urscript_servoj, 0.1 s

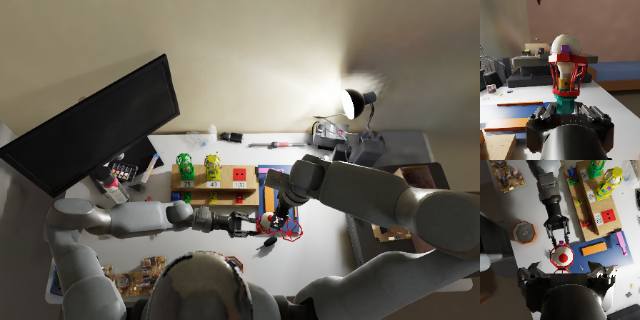R joints -89 -60 45 129 94 -29 -26, 311 -173 276, 4 18 -98, 95 -30 -1, 92. L joints 10 -55 82 -87 -53 -26 21, 314 -152 90, -9 -97 -22, -100 10 -1, 34. Camera -20 -39 1305, 44 -3 -90, -2 -100 2
servoj([-1.5453, -1.0548, 0.7861, 2.2531, 1.6481, -0.5078, -0.4596]) # right
rq_move(24) # right
servoj([0.1679, -0.9602, 1.4343, -1.5206, -0.9184, -0.4471, 0.3666]) # left
rq_move(170) # left

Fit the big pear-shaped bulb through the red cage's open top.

servoj([-1.5730, -1.1150, 0.7630, 2.2531, 1.6705, -0.4604, -0.4297]) # right
rq_move(20) # right
servoj([0.1648, -0.9636, 1.4352, -1.5223, -0.9240, -0.4489, 0.3660]) # left
rq_move(255) # left
